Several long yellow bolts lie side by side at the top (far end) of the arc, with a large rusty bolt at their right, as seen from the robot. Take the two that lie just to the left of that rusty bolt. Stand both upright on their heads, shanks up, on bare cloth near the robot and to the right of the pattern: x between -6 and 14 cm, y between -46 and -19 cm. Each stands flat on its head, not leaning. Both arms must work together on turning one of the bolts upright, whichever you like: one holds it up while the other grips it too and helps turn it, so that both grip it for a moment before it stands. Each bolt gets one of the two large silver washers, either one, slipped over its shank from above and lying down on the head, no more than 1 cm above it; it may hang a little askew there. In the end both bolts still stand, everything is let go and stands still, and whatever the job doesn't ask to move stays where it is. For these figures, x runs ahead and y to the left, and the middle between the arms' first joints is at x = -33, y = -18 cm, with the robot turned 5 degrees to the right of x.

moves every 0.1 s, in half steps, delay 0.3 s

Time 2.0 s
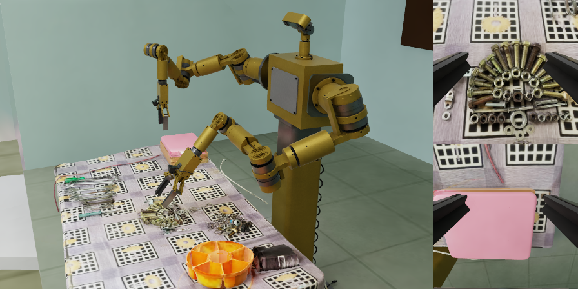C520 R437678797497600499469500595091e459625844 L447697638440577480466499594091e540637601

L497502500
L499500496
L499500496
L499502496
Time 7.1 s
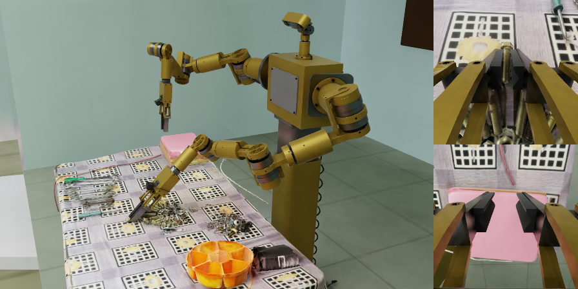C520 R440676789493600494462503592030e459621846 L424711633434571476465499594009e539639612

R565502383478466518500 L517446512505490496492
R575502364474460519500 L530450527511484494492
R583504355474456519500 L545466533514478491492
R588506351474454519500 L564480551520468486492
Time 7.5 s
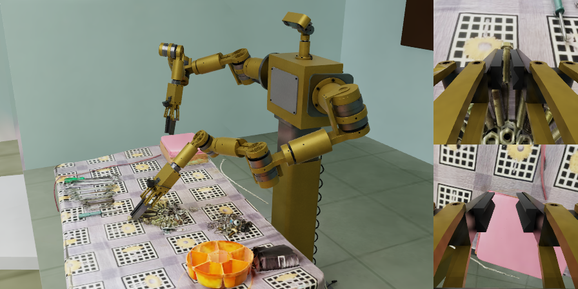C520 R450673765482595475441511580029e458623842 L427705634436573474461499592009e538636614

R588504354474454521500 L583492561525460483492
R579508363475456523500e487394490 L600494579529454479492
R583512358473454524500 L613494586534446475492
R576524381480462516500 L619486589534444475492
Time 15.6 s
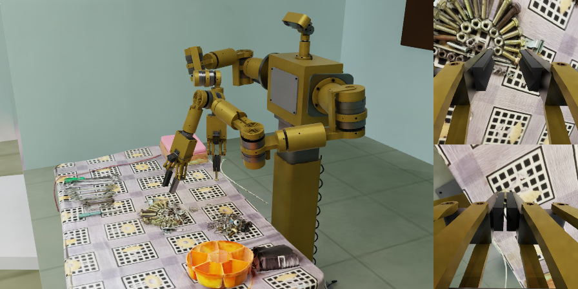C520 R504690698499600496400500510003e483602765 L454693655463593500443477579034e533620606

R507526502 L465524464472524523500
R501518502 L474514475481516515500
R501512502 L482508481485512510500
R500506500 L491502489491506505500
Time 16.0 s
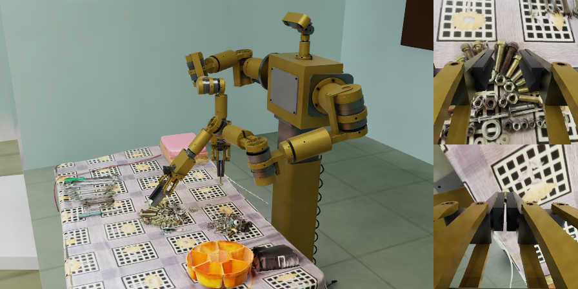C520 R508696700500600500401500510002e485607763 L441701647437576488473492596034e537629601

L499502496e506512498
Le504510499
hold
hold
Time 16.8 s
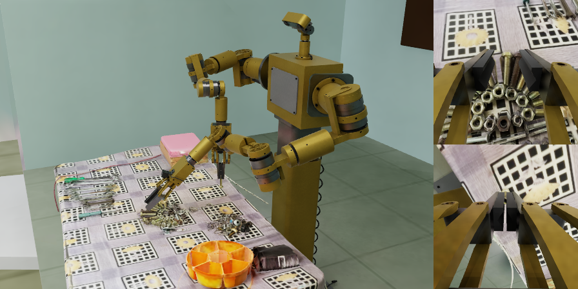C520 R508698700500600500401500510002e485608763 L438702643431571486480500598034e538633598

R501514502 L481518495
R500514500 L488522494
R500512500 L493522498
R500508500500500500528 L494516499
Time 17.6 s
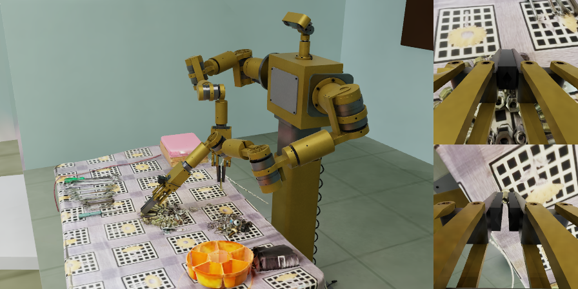C520 R508702700500600500401500510015e485610763 L434708642431571487480499598000e539635600

R500478500e498500501 L450498489
R495462504494498499500e481496515 L453498489
R492450509490494498500 L458498493
R466460531480486498500 L471498496
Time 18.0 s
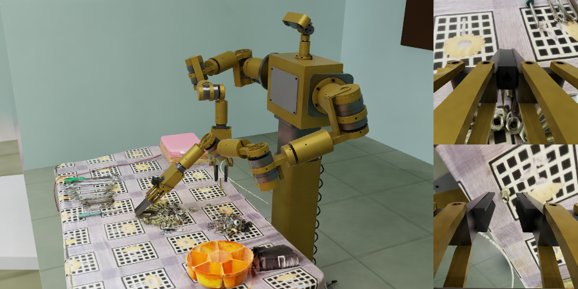C520 R508701700500600500401500510028e484610764 L427708641430571487480499598000e538634603

R447470543471478496500 L483498498
R419474571458470493500 L497498500500502500527
R406472587447464492500 L507498502500502500527
R399476595450468492500 L514500504500500500522
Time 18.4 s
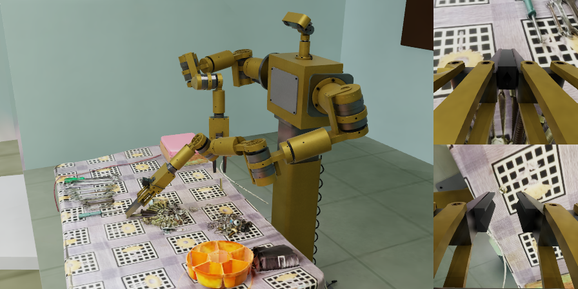C520 R505692703502599489400502500028e475609776 L419708639430571487480499598000e536632608

R402482592455474493500 L517502502500500500505
R424488572467482494500 L511500501
R443498557478492495500
R471500528489496496500
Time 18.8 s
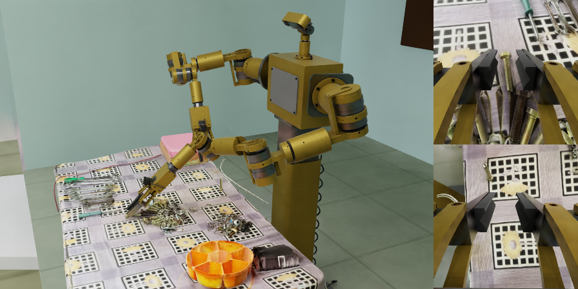C520 R488684719518586452406501466029e457616823 L421708641430571488481499598026e537632607

R487506513
R498502501
hold
hold
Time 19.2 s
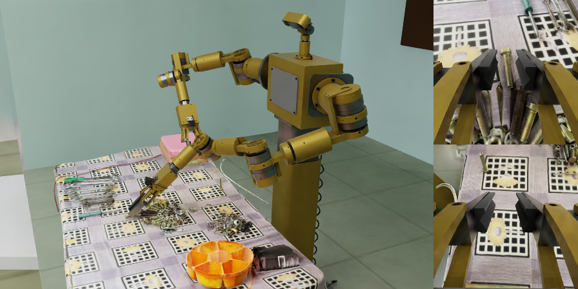C520 R481684726523580445408500462029e459620845 L422708641430571488482499598026e537632606

L500500500500498500500
L501500502500496500500
L503500503500492500500
L505502503500488500500
L504504505500488500500
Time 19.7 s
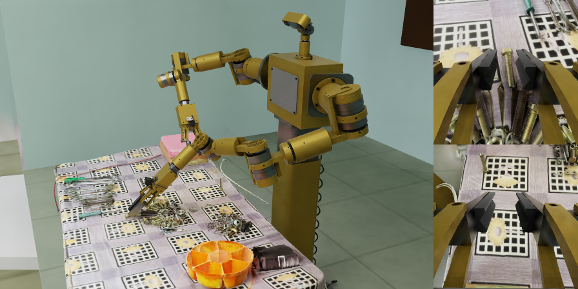C520 R481684726523580445408500462029e459620845 L422708640431571487480499598026e537632606

L504506505500490500500
L503508503500492500500
L503512503
L501512502
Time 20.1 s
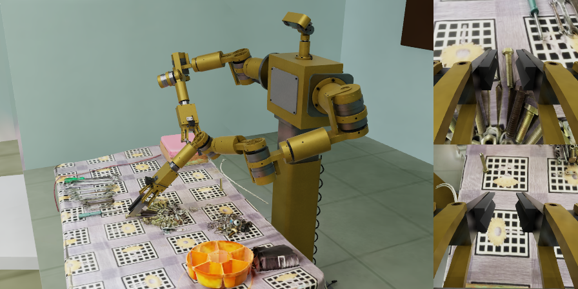C520 R481684726523580445408500462029e459620845 L422708640432571482473499596026e536633611

L502510499
L502506499500498500474
L500502500500498500474
L501500502500500500486
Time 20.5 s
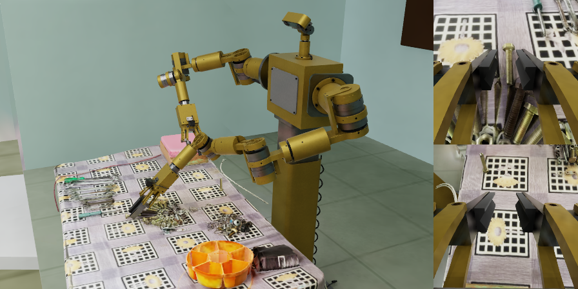C520 R481684726523580445408500462029e459620845 L423710640432571480471499596026e537633614

L501500502500500500492
L500498500499498498492
L499496498500500500492
L504478505502500499492
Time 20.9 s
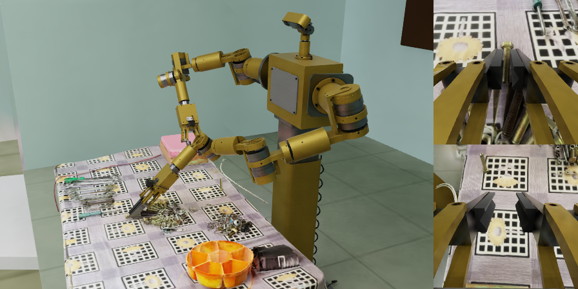C520 R481684726523580445408500462029e459620845 L423711641432571480471499596010e537634614

L508464501503496497492
L513450513509494492492
L522450518514492489492
L534460529521486485492
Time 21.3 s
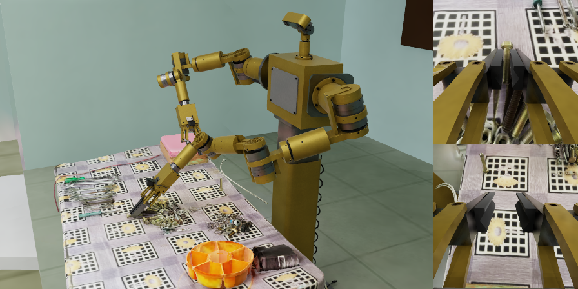C520 R481684726523580445408500462029e459620845 L424709641433572480470499595010e536632614

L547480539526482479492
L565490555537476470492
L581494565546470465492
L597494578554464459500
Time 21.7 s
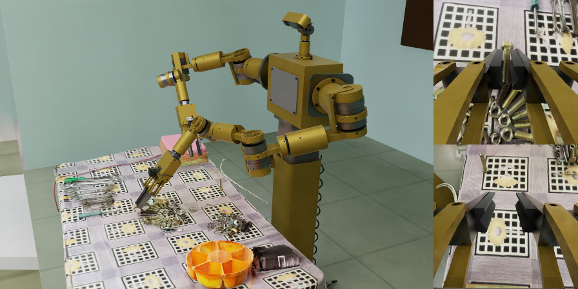C520 R481684726523580445408500462029e459620845 L431702645443581484461491592010e534626613

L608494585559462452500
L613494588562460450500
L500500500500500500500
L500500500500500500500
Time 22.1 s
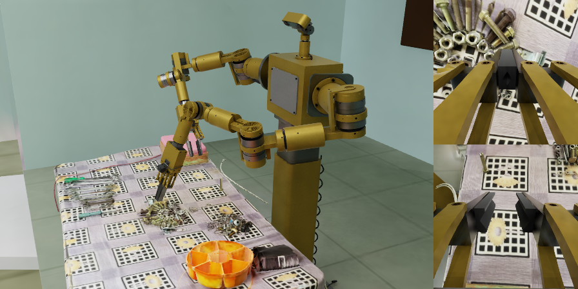C520 R481684726523580445408500462029e459620845 L450702659471595505436476573000e533620615

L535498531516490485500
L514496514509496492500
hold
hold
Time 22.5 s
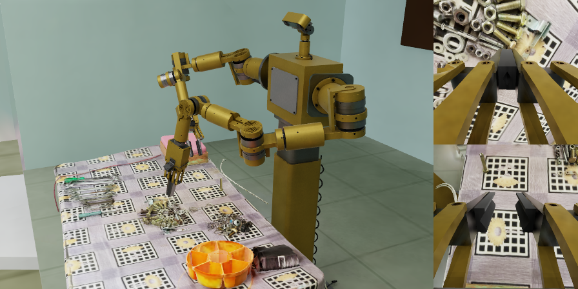C520 R481684726523580445408500462029e459620845 L458701666481597518426474562000e532620615

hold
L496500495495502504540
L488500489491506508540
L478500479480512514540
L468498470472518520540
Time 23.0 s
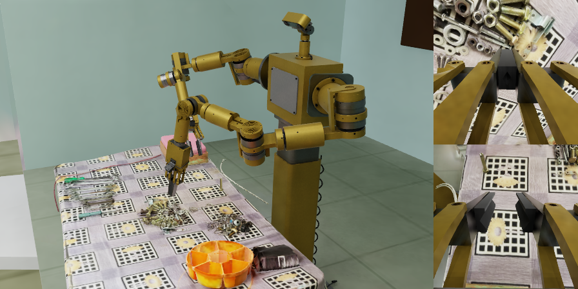C520 R481684726523580445408500462029e459620845 L459701666483597519425474561004e532620614

L456496459463524527540
L447496448457528533538
L446496446454532535522
L446498446454532535509
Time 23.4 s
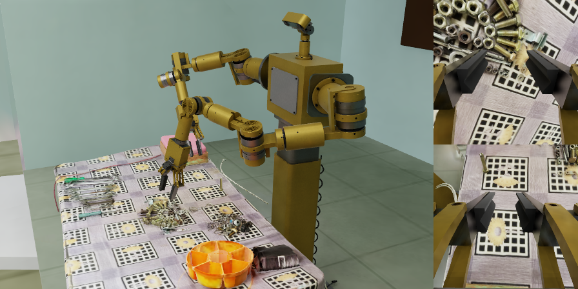C520 R481684726523580445408500462029e459620845 L453700661472596506435476572061e532620615

L455502454460526527500
L466504461468520521500
L476500473479512515500
L486504480486508509500
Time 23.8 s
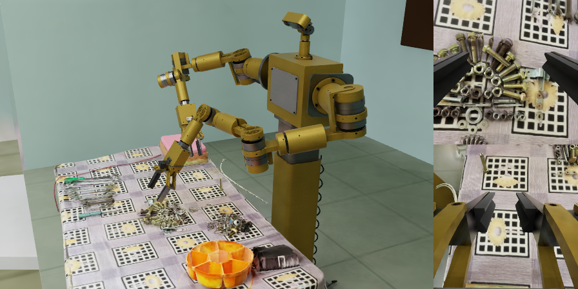C520 R481684726523580445408500462029e459620845 L440698649445582483460491591090e534624612

L494502492494504505500
L501502494
hold
hold
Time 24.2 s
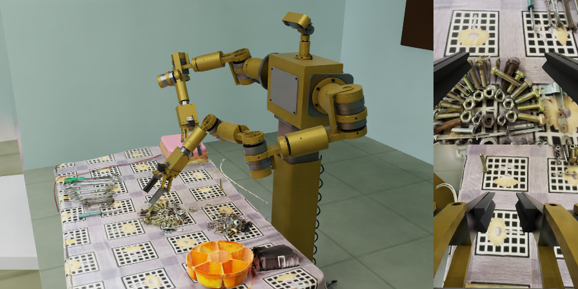C520 R481684726523580445408500462029e459620845 L436698646437575479466499594090e534626611

hold
hold
R499500496 L514500501502498496460
R495500491500502500500 L527500501504498492460
R488500476498506501500 L548498505507496487460
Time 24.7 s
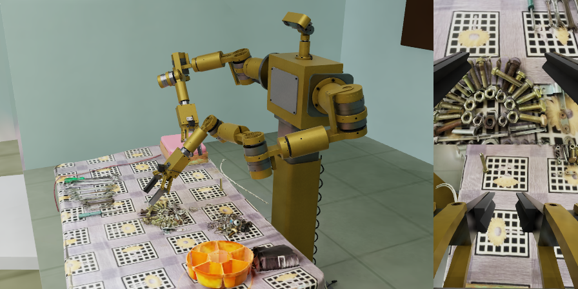C520 R481684726523580445408500462029e459620844 L436698645437574479467499594090e534627610

R484500464497508500500 L567496503509492482479
R476498445496510501500 L596494507514490476495
R466498427493512501500 L617494508518488468500
R456498402490516500500 L636492508519486464500
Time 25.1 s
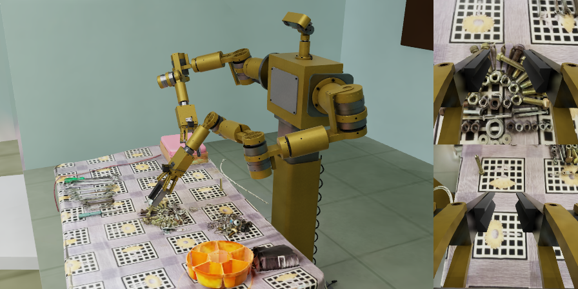C520 R479684723521580444406500465029e459621842 L444699645444580479464499593042e534626608

R448500385490520500500 L647490509521484462500
R443500363490522500500 L638490509521486462500
R437500350487524500500 L627492507518486465500
R439506346487526500500 L602494508514488473500e509520482
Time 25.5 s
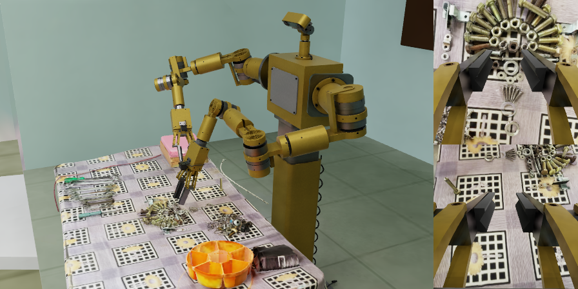C520 R469684706513577438403497476029e458624831 L471699647467593485454498589039e534624604

R440512347487526500500e536534376 L579496505512492480500e510522484
R448520357487522500500e545536381 L558500505509494485500
R455532369489520499500 L537498501507496489500
R465540394492518499500 L517500502503500495500
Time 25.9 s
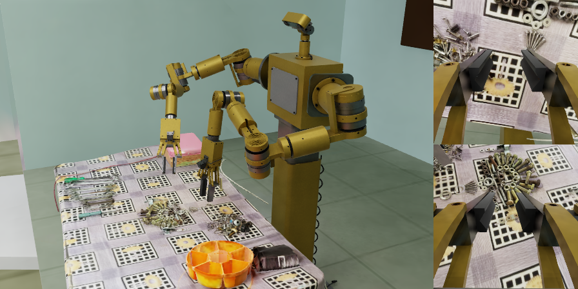C520 R453685676499571430400495496029e461628810 L495697648490599495445499584039e536625599

R476544411493514498500
R483548434496510498500
R491548451496508498500
R498542468
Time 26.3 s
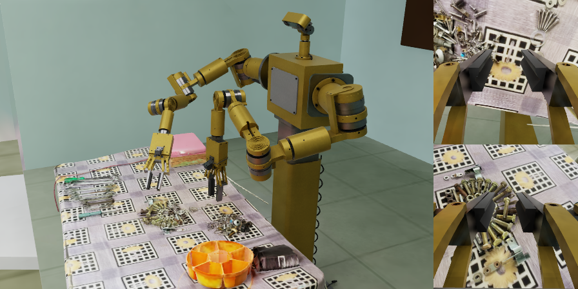C520 R441691652487565425401494512029e470633789 L502696648497600499443499582039e537627597

R503538482
R502528490
R503520497
R502512499
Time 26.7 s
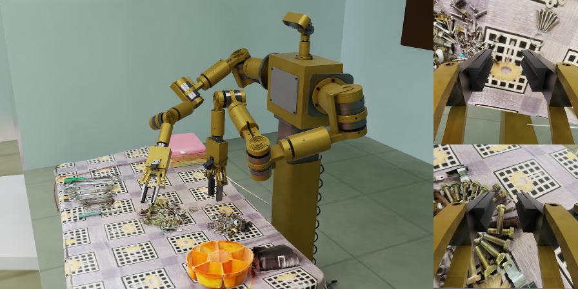C520 R438700643483564425402494516029e478635779 L502696648497600499443499582039e537627597

R500508500
hold
hold
hold
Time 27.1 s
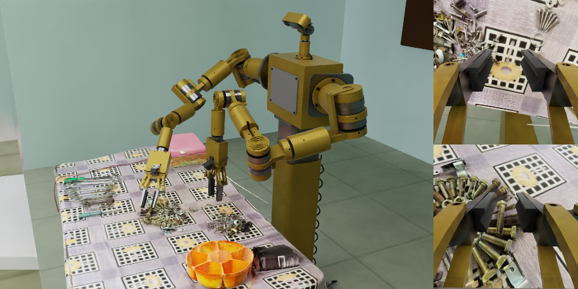C520 R438704643484564425402494517029e480636776 L502696648497600499443499582039e537627597

hold
R503500500500502500492
R504500502500502500492
R507506505500502500494
R506512508
R504518505
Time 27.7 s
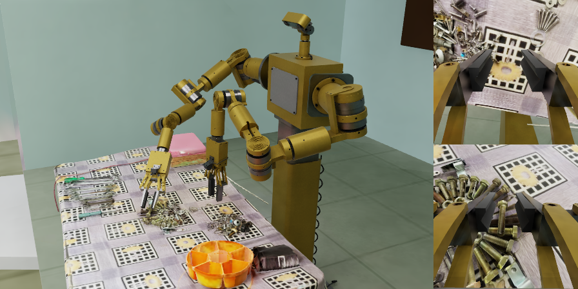C520 R438704643483564425402495518024e480637777 L502696648497600499443499582039e537627597

R500522503
R501522502
R503518500
R503512500
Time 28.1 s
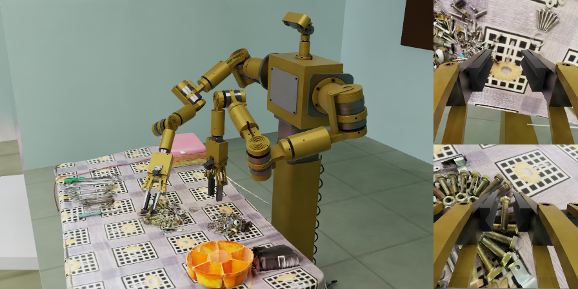C520 R439707643483564425402494518021e480638778 L502696648497600499443499582039e537627597

R503508500
R503506500502502499479
R500504500502502499479
R500500500500500500489
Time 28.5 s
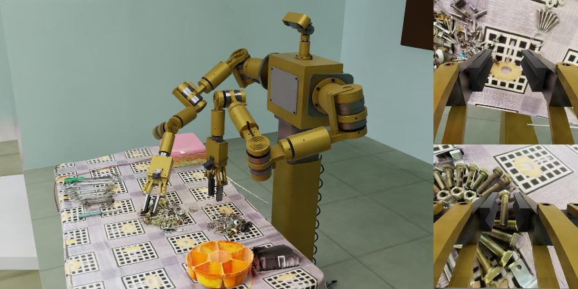C520 R439709643482563425402494518021e481639777 L502696648497600499443499582039e537627597

R500500500500500500493
R500502500500500500493
R502500499500500500493
hold
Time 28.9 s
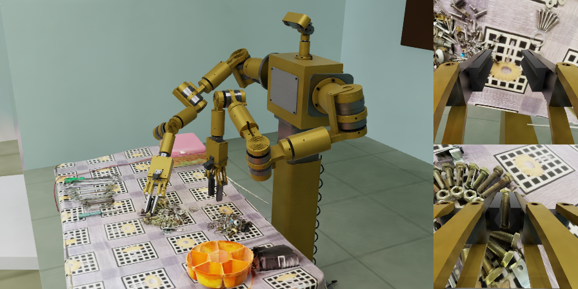C520 R439710643482564425402495518008e482639777 L502696648497600499443499582039e537627597

hold
hold
hold
hold
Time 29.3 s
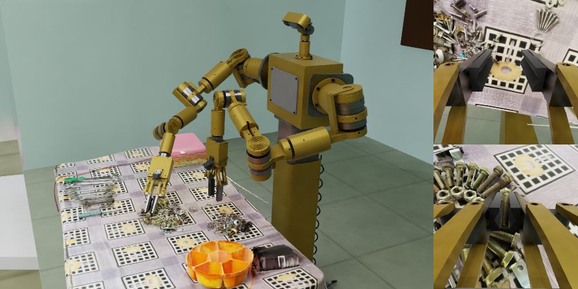C520 R439710643482564425402495519008e482639777 L502696648497600499443499582039e537627597

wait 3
R500490500
R500482500
R500462500
R498444501
R499442506500504497493
R503450510502510493493
R511470517507514489493
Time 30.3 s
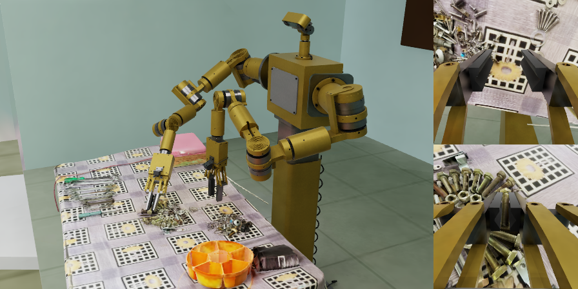C520 R441706644483565425402496519008e480637778 L502696648497600499443499582039e537627597

R516484520507518487493
R527492527509526480493
R536496535513530474493
R545494543515538467493
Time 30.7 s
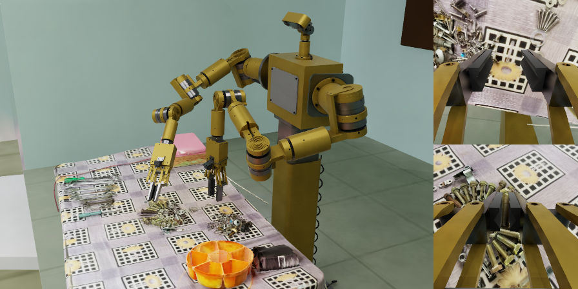C520 R443698646482568429404504528008e476632780 L502696648497600499443499582039e537627597

R555494548517546461493
R564492554519552454493
R570492561521558450493
R576492565523562445493
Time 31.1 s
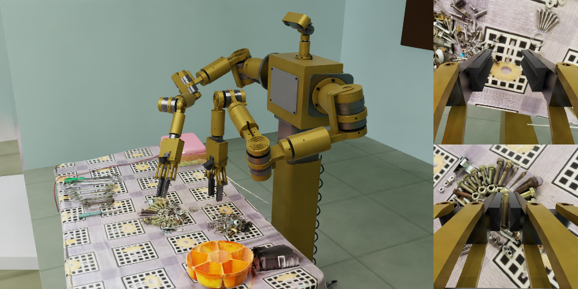C520 R451699656482580442419521555008e475628778 L502696648497600499443499582039e537627597

R579494565523564443493
R576496565521564444493
R574496566523562445493
R566498559521556450493e501514502
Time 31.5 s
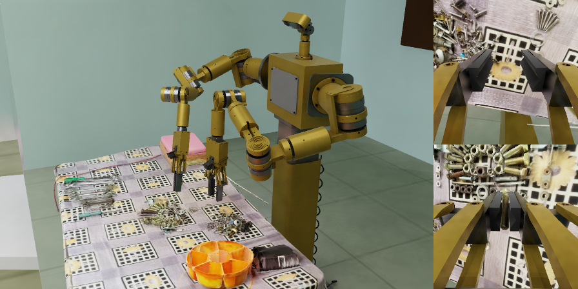C520 R466698670495593463464533587008e478622772 L502696648497600499443499582039e537627597

R559500553517550455493e494528512
R551510546515542462493
R541516541513536469493
R532524533510528474493
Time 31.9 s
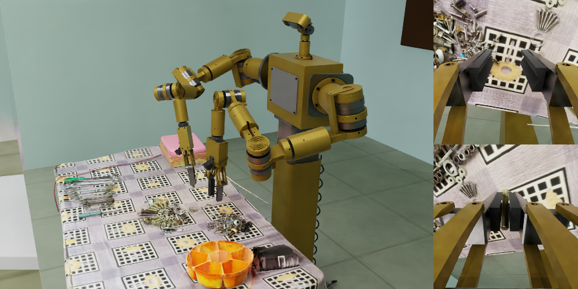C520 R481697683519595475518521596008e479621771 L502696648497600499443499582039e537627597

R524534527508522481493
R516534520506516485493
R514530517504512489493
R508520509503508495493
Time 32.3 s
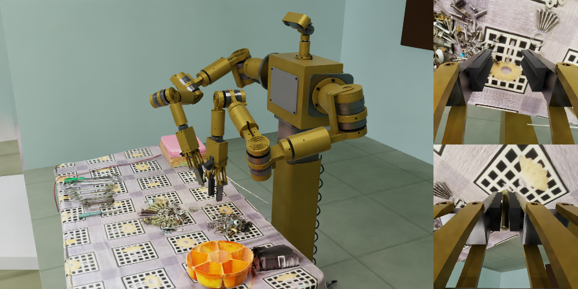C520 R489701691533591477545506589008e477628775 L502696648497600499443499582039e537627597

R503512503
R500504500
hold
hold
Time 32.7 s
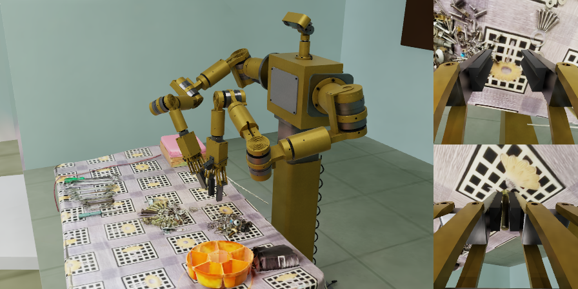C520 R492706694538590477552500586008e477634778 L502696648497600499443499582039e537627597

hold
R500502500
R500504500
R500506500
R500506500
hold
R500504500
R500504500
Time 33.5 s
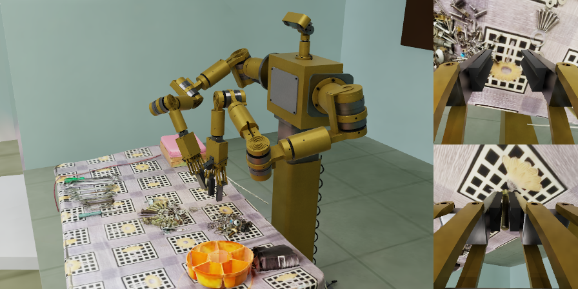C520 R492707694537590477552501586008e477634778 L502696648497600499443499582039e537627597

R500504500
R500504500
R500504500
R500504500
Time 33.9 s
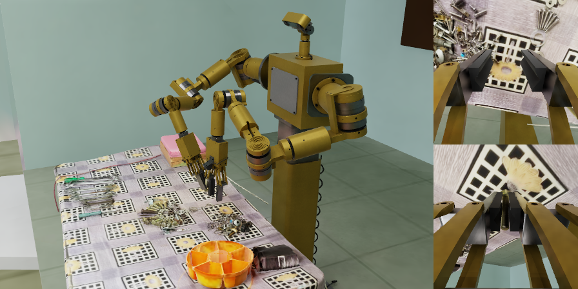C520 R492707693537590477552501586008e477634778 L502696648497600499443499582039e537627597

R500504500
R500504500
R500506500
R500504500
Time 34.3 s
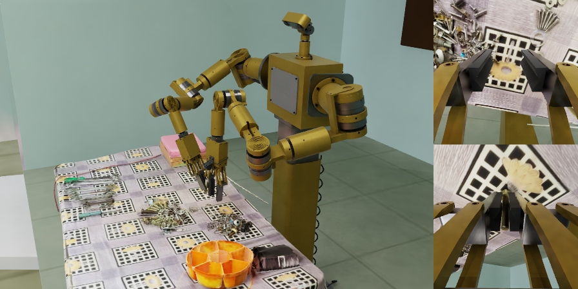C520 R492708693537590477552501585008e477634778 L502696648497600499443499582039e537627597

R500504500
R500504500
hold
R500504500
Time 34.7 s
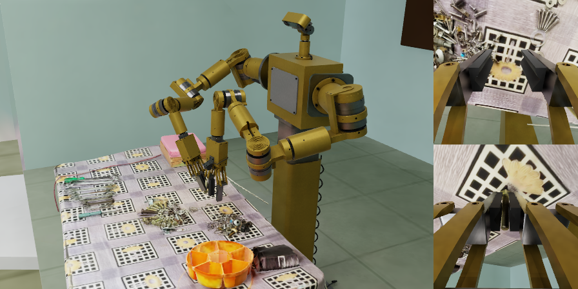C520 R491709693537590476552501585008e477635778 L502696648497600499443499582039e537627597

R500506500
hold
R500500500
hold
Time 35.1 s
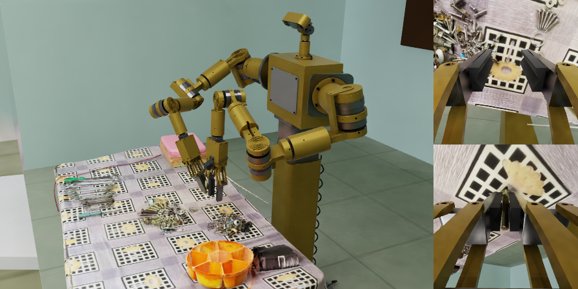C520 R491709693537590476552501586008e477635778 L502696648497600499443499582039e537627597

R500500500
R500498500
R500496500
hold
R500498500500500500523
R500500500500500500523
R500498500500500500519
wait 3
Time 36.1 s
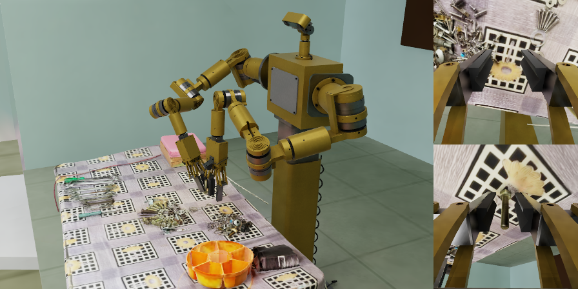C520 R492710693538590477552501586028e477635778 L502696648497600499443499582039e537627597

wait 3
R495490504
R491480505
R480462511 L496500511
R474446516 L492500522
R465448523 L484508547
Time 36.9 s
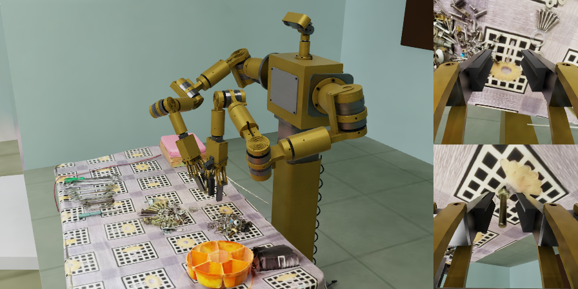C520 R491709694538590477552500586028e477634779 L502696648497600499443499582039e537627597

R461458532 L476518566
R448468550498500501540 L478532565
R438472566498500501540 L481542556
R433474573500502500540 L492548535
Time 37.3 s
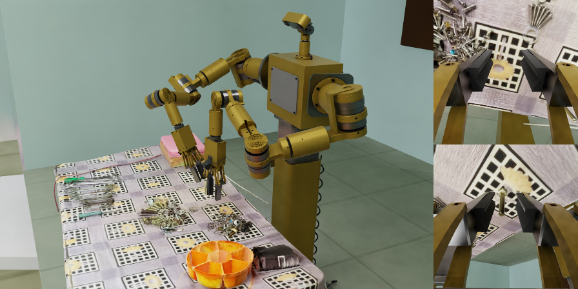C520 R486699698538590477551500586028e473630781 L500698655498600499443500582039e535627602

R433474573500502500532 L498548517
R446480557501502502520 L501538504
R460486543501502502510 L503528500
R481492521 L503516500
